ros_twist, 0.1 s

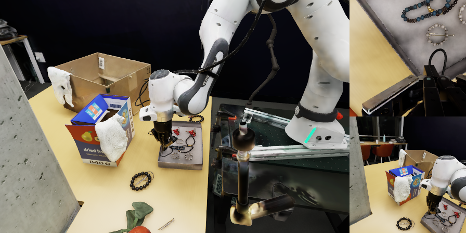R 579 144 78, -2 -1 -100, -89 46 1, 3. Camera 404 752 683, 17 -80 -57, -98 -21 0

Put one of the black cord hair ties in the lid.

twist: {linear: {x: -0.022, y: -0.054, z: -0.066}, angular: {x: 0.00, y: 0.00, z: -0.03}}
gripper: {position: 0.000}
